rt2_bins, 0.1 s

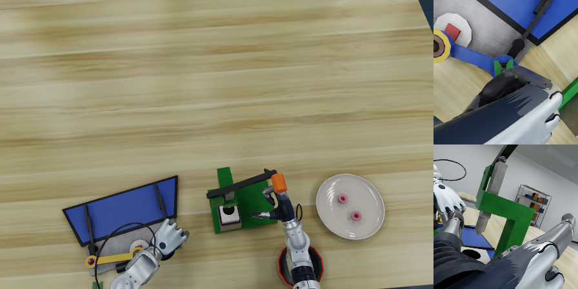R 335 -50 172, 18 94 28, 90 -27 34, 92, tips 24 40 136, 26 154 125, -1 78 86, -15 79 84, -29 84 78. L 249 167 74, 11 2 -99, 76 -65 7, 33, tips -6 76 134, -9 123 133, 4 82 83, 18 84 81, 32 88 73. Camera 71 45 1030, 43 0 -90, -5 -100 -2

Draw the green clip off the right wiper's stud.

0 128 128 128 128 128 128 0 128 128 128 128 128 128 128 128 128 128 128 128 128 128 128 128 128 127 128 128 128 152 128 128 128 128 128 128 128 128 128 128 128 128 128 128 128
